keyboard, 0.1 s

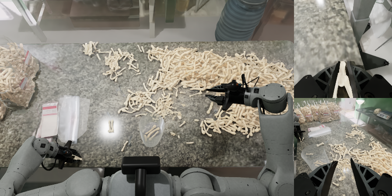R 255 824 422, -75 54 38, 45 0 89, 32. L -403 1180 196, 55 83 -9, -18 1 -98, 19. Camera 1195, -2 90 44, 100 2 0

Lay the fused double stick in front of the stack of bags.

L> d1 r11
